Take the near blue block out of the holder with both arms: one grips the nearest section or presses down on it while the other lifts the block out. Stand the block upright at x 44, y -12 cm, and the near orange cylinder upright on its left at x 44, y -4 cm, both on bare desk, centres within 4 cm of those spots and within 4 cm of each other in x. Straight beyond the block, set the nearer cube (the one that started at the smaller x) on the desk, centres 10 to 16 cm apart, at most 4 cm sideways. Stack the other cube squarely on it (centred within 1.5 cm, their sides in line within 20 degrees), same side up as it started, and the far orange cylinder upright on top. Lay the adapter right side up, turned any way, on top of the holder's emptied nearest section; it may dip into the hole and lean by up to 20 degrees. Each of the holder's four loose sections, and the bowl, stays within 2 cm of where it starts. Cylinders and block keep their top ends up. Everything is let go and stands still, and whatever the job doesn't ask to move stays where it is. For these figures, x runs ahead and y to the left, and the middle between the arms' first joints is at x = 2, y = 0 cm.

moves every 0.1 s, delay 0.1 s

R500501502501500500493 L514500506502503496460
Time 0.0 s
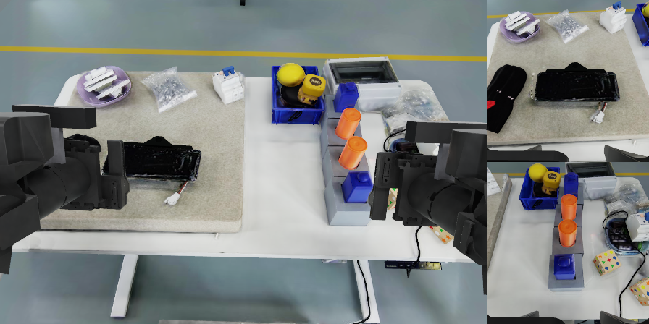C555 R568617308503569573600500496074 L446616314505567574600500493074

R499502505502500500493 L529500512503505491460
R499502504 L528500511503505491460
R500505504 L535506512501507490462
R499509503 L537512512499508490483
R499512502 L545517513498510490500
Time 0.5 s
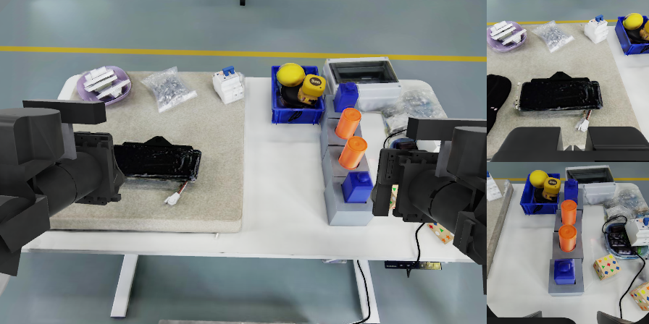C555 R568616310503566575600500496066 L455613317516562577599492486000

R499513501 L537518510497508492500
R499515501499500500500 L537519509496508492500
R499516502 L538520510496508491500
R498517503 L544521511496510490500
R498512502 L537520508496508492500
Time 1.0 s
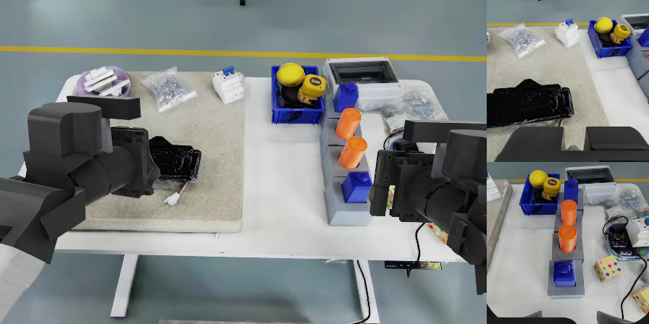C555 R568619310503566575600500496066 L471616321532560574595482474000

R498512504 L537520507496508492500
R498515504500500501500 L539519508497509491500
R498520504 L545520510496511490500
R498518502 L536520507496509492500
R497516503 L537521507496509492500
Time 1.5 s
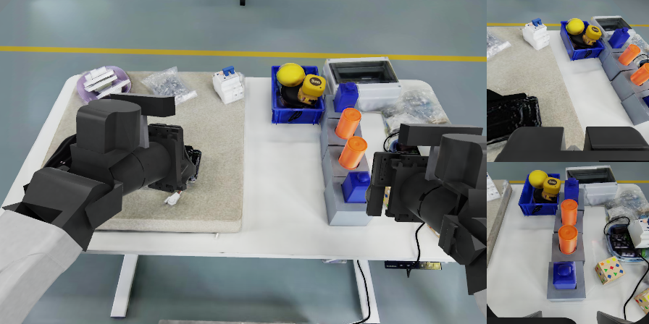C555 R568622312503565576600500496066 L484619324545557569589474464000

R497516505 L540517507497509492500
R496520505499499500500 L547518508497510490500
R497520503 L537518506496508493500
R497520504 L537515507496508492500
R497520505 L538511509497509491500
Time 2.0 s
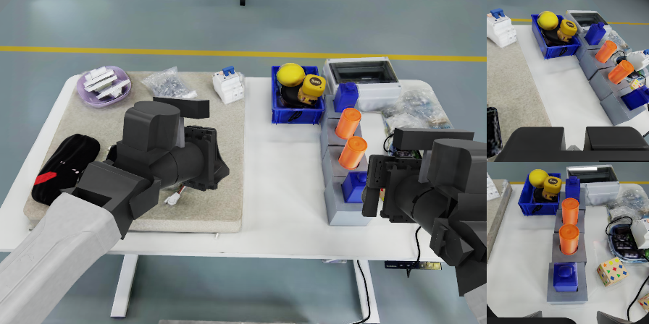C555 R567624313503564577600500496066 L498624326557554562582465455000

R496522506 L546510511498511490500
R496522504497499500500 L538508508499509492500
R497522505496499500500 L539508507499509491500
R498522505496500500500 L539506508499509491500
R498523506496500500500 L546507511499511489500
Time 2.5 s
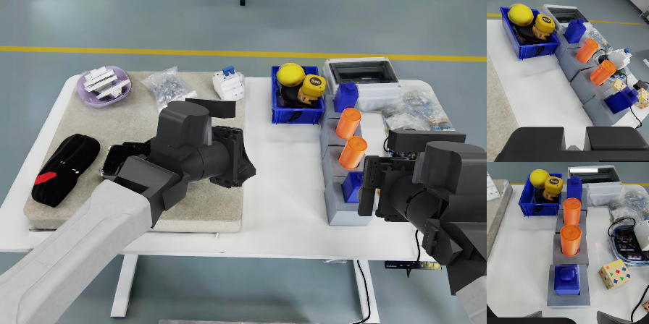C555 R567627315502563578600500497066 L511627329568549554573457447000

R499522504496500500500 L537508508498509492500
R499521503496500500500 L538510506497509492500
R499520504496500500500 L539509506497509492500
R499521505496500500500 L546508509498511490500
R499521503495500500500 L536510505498509492500
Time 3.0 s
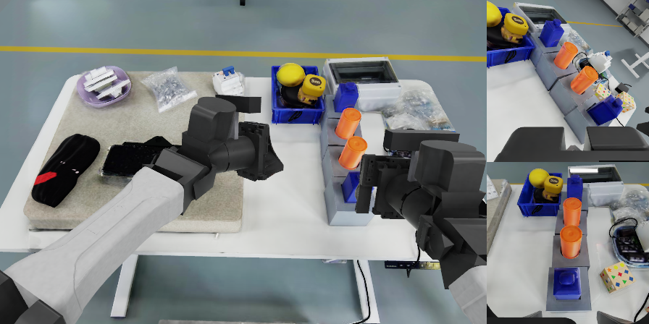C555 R567629318502563578600500497066 L528629333579541545561449439000

R499521502495500500500 L536512504497509492500
R499520501495500500500 L537513505496509492500
R499520502496500500500 L545512510497511491500
R499519501496500500500 L535512505497509493500
R499520500495500500500 L535515504497509493500
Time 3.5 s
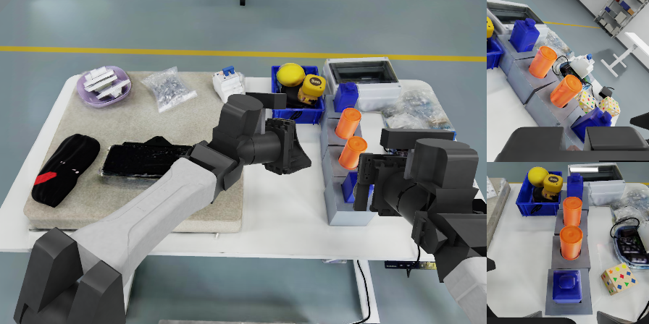C555 R567631319502563578600500497066 L541631336587534536550443434000

R499519500495500500500 L534516504498509494500
R499520500495500500500 L537514509499509493500
R499519499495500500500 L531515506499507494500
R499517499496500500500 L523521502497506496500
R499517498495500500500 L516522501497505497500
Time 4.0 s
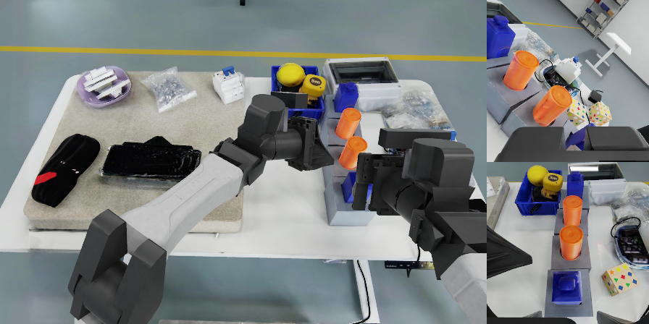C555 R567632320502563577600500497066 L553635338592527527538440430000

R499517498495500500500 L513522503498504498500
R499517498495500500500 L511522503498503498500
R499517497495500500500 L509520501497503499500
R499516497495500500500 L507519499497502500500
R499516497495500500500 L505518498497502500500
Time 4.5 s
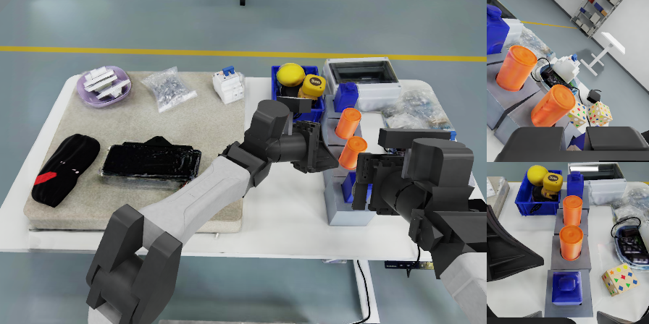C555 R567632320502563577600500497066 L556639340594525525535439429000

R499516497495500500500 L504519497497501501500
R499516497495500500500 L504523497496501501500
R499516497495500500500 L503526496495501502500
R499515497496500500500 L503526496495501502500
R499512497497500500500 L502527496495501502500
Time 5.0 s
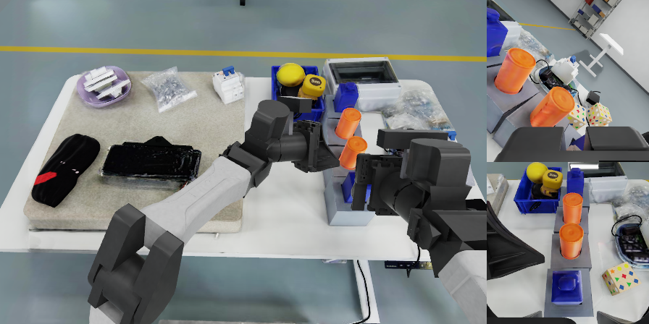C555 R567634320502565576600500497066 L556638340594523525534439428000

R499506498 L502527496495501502500
L502527495495501503500
L502528495494501503500
L502528495494501503500
L502528495494501503500
L502528495494501503500
L502528495494501503500
L502528495494501503500
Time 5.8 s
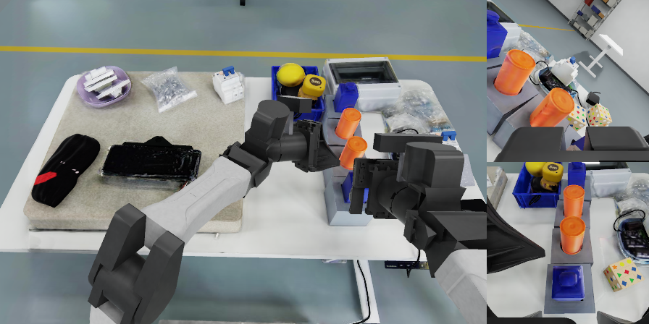C555 R566636319502566575600500497066 L557638340594522525534440428000

L501525495494501503500
L500518495496501502500
L499508497
hold
L500497500
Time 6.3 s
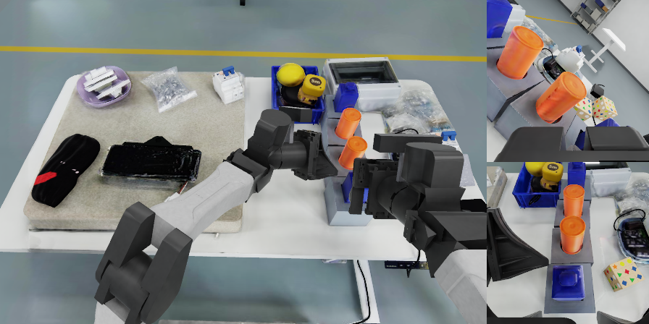C555 R566636319502566575600500497066 L557646339594526523535437431000

L500497500
L499497500
L499497500
L500497500
L500497500
L499497500
L499497500
L500497500
L499497500
L500497500
R499503510502499500500 L502504501
R499506520504499500500 L505510502501500499500
R499513524503499500500 L507515502
R499516523 L507519500
R499515520 L504520499499500501500
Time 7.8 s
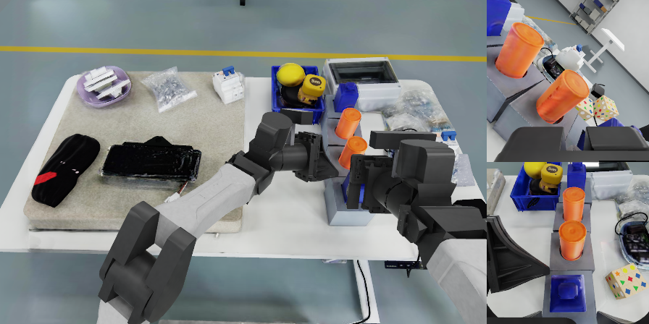C555 R566640325502566576600500497066 L559649339594526522534437430000

R499512518501499500500 L502519498498499501500
R499509515 L499519498497499502500
R499507512 L498524497495499504500
R499503510 L497526496494499505500
R499501508 L496529495493499506500
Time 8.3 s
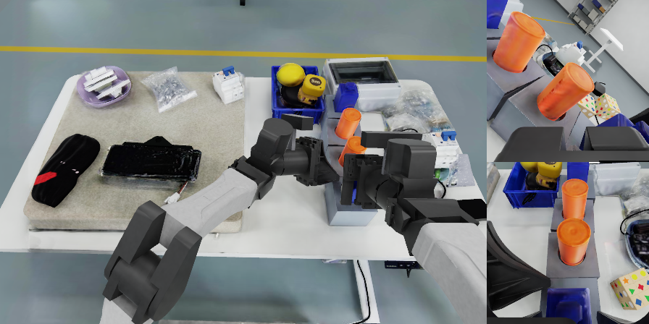C555 R567646329502566575600500497066 L559651339594524522533437430000

R499501506 L495532494492499507500
R499502504500499500500 L495535493491499507500
R499503503 L494537492490499508500
R499503503 L494538492490499508500
R499503503 L493540491489499509500
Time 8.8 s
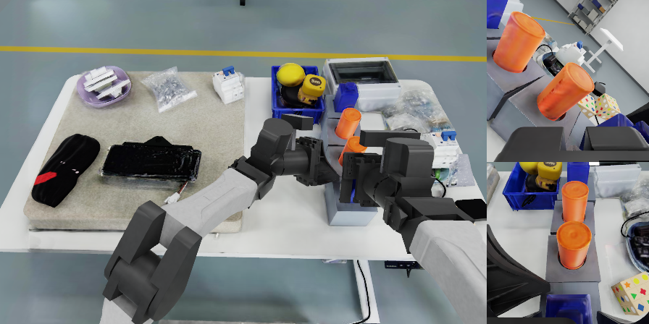C555 R567647330502566575600500497066 L559651339594524522533437430000

R499503503499499500500 L492541490488499509500
R499502503499499500460 L492541490488499509500
R499501502500499500460 L493541490488499509500
R499499502500499500460 L493541490488499509500
R499498502500499500460 L492541490488499509500
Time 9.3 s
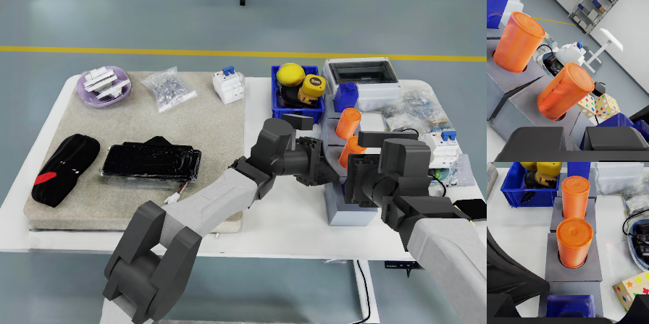C555 R566648331502566575600500497042 L559651339594524522533437430000

R499498502500499500460 L492542490488499510500
R499498502500499500460 L493541490488499510500
R499498502 L492541490488499509500
R499498502 L492542490488499509500
R499498502 L492542490488499510500
R499498502 L492541490488499510500
R499498502 L492541490488499510500
R500498501 L492541490488499510500
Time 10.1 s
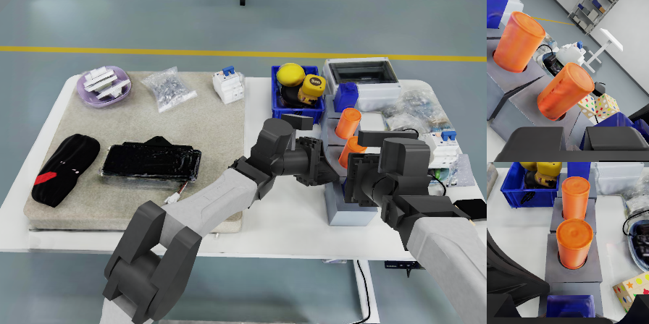C555 R566648331502566575600500497042 L559651339594524522533437430000

R500498500 L493541490488499510500
R500498500 L492541490488499510500
R500498499 L493541490488499510500
R500498500 L492541490488499510500
R500498500 L492541490488499510500
R500498500 L493542490488499510500
R500498499 L493541490488499510500
R500498499 L492541490488499510500
R500498499 L492541490488499510500
R500498499 L492541490488499510500
R500498499 L493541490488499510500
R500498499 L492541490488499510500
R500498500 L492541490488499510500
R500498500 L492541490488499510500
R500498500 L493541490488499510500
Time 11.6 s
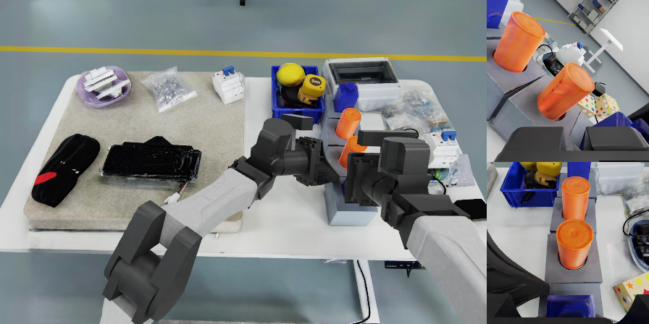C555 R566648331502567574600500497042 L559651339594524522533437430000

R500498500 L493541490488499510500
R500498500 L492541490488499510500
R500498500 L492541490488499510500
R500498500 L492541490488499510500
R500496497499500500490 L493541490488499510500
R500494494498500500490 L493541490488499510500
R500487494 L492541490488499510500
R500481496 L492541490488499510500
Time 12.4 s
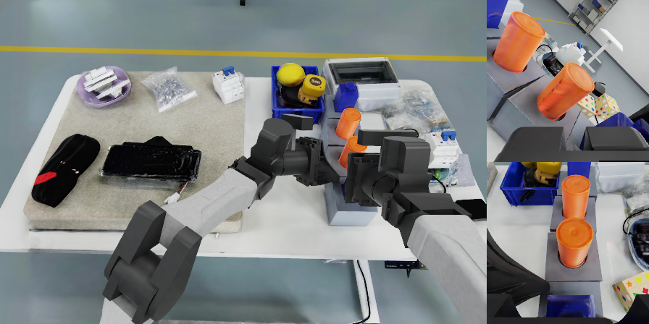C555 R566647331502568573600500497042 L559651339594524522533436430000

R500475497 L492541490488499510500
R500470498 L492542490488499510500
R500471498502500500490 L492541490488499510500
R500473499 L492541490488499510500
R500480497 L495527494493499506500
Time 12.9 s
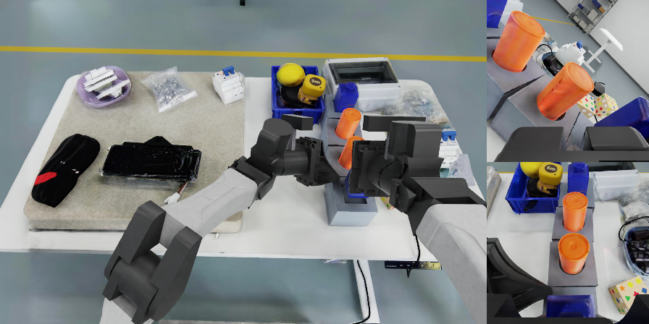C555 R566638332502568573600500497042 L559651338594524522533436430000

R500482497 L497512497497500503500
R500486498 L497512497497500503500
R500488498502500500490 L498501498499500501500
R500489499 L500490500502500499500
R502490498502502500490 L499476500505500498500
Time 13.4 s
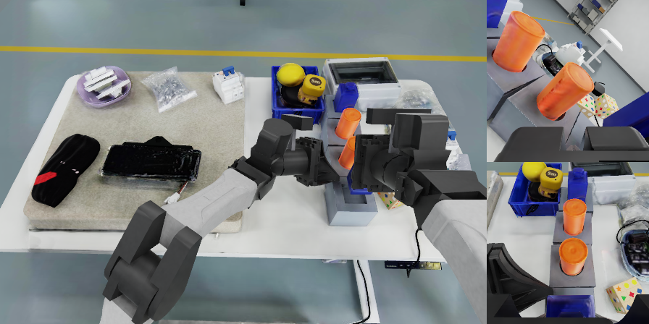C555 R566635331502569573600500497042 L559651338595524522533436430000

R503490498502503500490 L499462499508501497500
R497488498502504500490 L485461495509501498500
R491486498502504501490 L470461491509500500500
R488484498503505501490 L461460489509499501500
R482483499503505501490 L456459493510498501500
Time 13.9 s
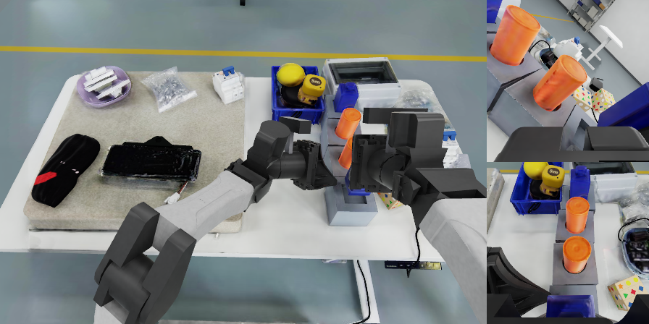C555 R564634331502569572600500497042 L556649335594526521533437429000

R479483499504505501490 L452463497509497502500
R475482500504504501490 L450469495508496504500
R481485501504505501490 L460476494507497504500
R482487502504505501490 L461478491506498504540
R482489503505506501490 L459479489505499505540
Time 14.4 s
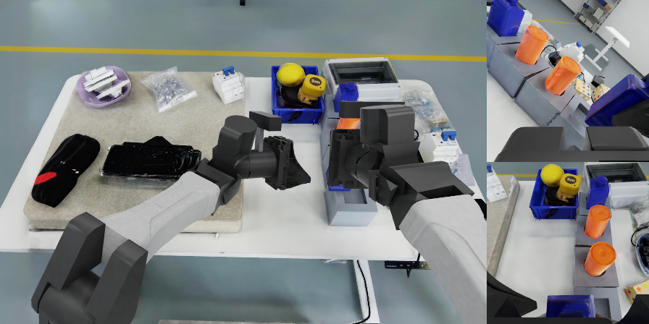C555 R553630331501567574600500498042 L539642332592528526538443427007

R477491504505505501490 L453480487504498506540
R481493504504505501490 L459480491504498505540
R481501503503504501490 L459479491505498505527
R481512501502503501490 L459481488505499505516
R477521498500502500490 L453483484504499506500
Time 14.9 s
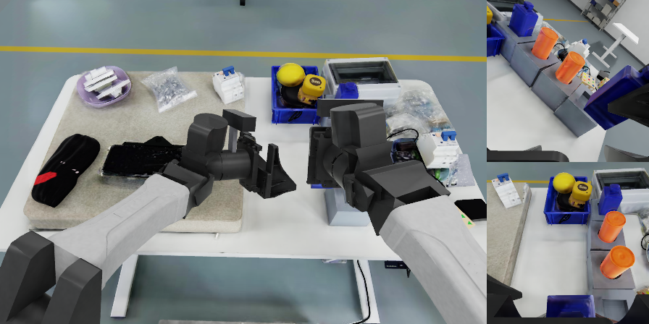C555 R543628330501565576600500499042 L524639329590533530544447427075

R480522499 L460484487504499505500
R487529502501503501490 L459482488504498506500
R493534506504504502490 L459483486504499506500
R495539507505505502490 L454484483503499507500
R496529508506505502490 L461486486503499505500
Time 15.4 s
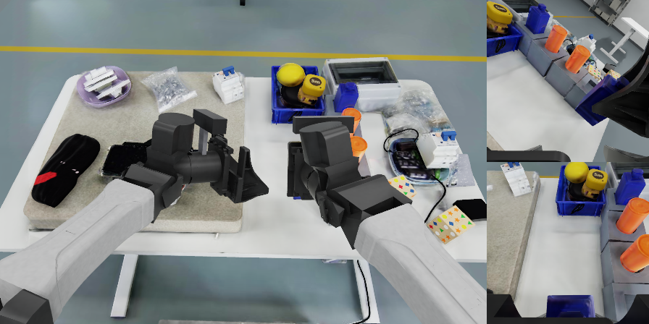C555 R536638328500566575600500501042 L510636326587538533548451427074

R495523509506504503490 L460486485503499506500
R498523508506504503490 L460487483503500506500
R501530505504504502490 L455486480503500507500
R502528503502503501490 L462486483503499505500
R502524503501503501490 L462485484504499505500
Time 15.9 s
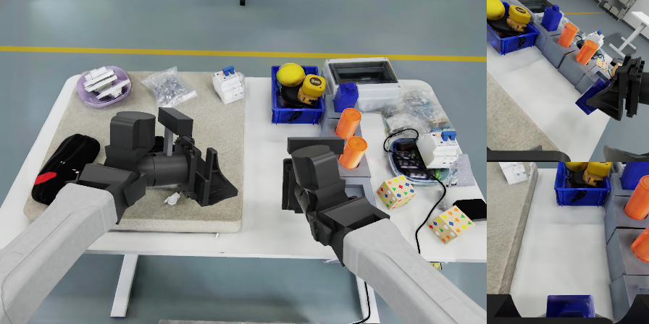C555 R535649328500565576600500500042 L495632324583542537554456428074

R501520505502503501490 L462485483504499505500
R501521504502503501490 L456485483504499506500
R502519503502503501490 L463486485504499505500
R502519501501503500490 L464485483504500505500
R502517501501503501490 L465483481505501505500
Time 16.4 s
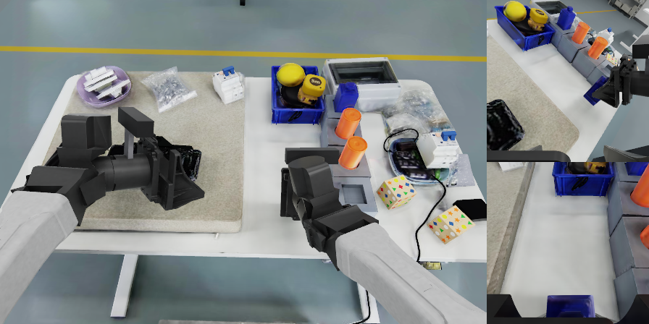C555 R535656327500566575600500500042 L479630322579546541559461430074

R502516502502503501490 L460480480506501506500
R502515501501503501490 L466478484506501505500
R503515501 L466474487508500505500
R503513501 L468474489508500504500
R503512501 L468475489508499504500
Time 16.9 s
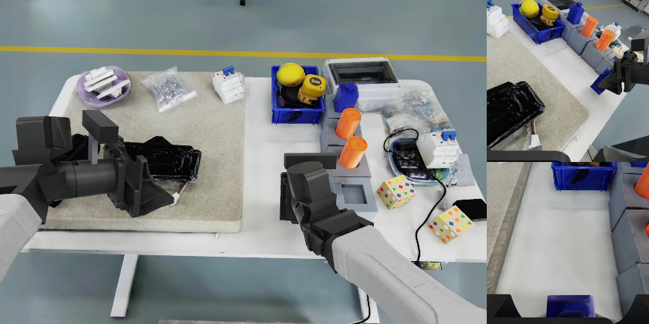C555 R535659327500566575600500500042 L466628318576549543562465430074

R503512501 L470475491508499504500
R503511501 L479477492507500504500
R503511500 L484477492507500503500
R503511500500503500490 L487479494507500502500
R503511500 L487481495506499502500
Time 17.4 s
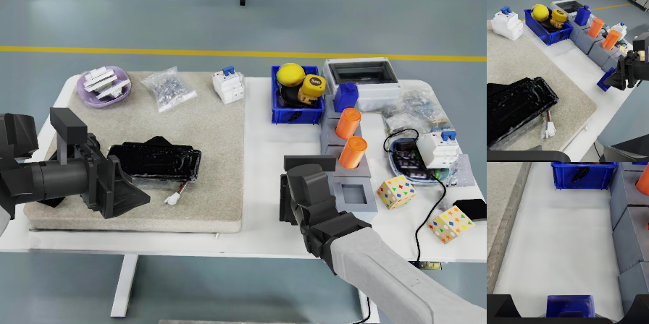C555 R535661327500566575600500500042 L456625317573549547565469431074

R503510500 L488480496506499502500
R503509500 L489479497507499503500
R503508500 L489479497507499503500
R503509500 L489480497506499502500
R503509499 L490481496506499502500
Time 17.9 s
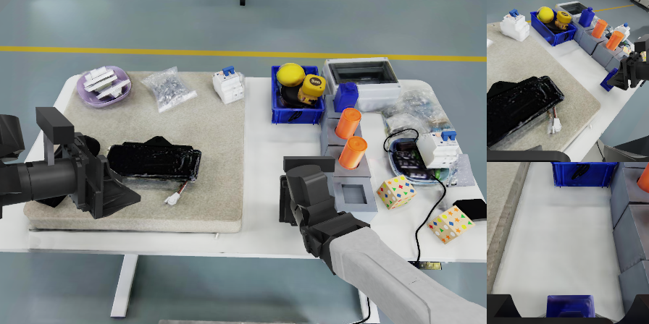C555 R535662327500567575600500500042 L452624317572549549567471432074

R504509499 L493482497506499502500
R504509499 L496484496505500502500
R503508500 L498484496505500502500
R503508500 L498484496505500502500
R503508500 L498484497505500502500
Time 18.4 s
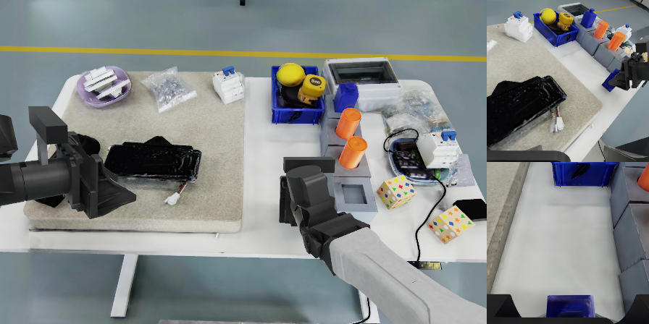C555 R535662327500567575600500500042 L451623317571549550567472432074

R503508500 L498484497505500502500
R503508500 L497484497505500502500
R503508499 L497484497505500502500
R503507499 L498484497505500502500
R502504500 L497484497505500502500
R501502500 L497484497505500502500
R501502500 L497484497505500502500
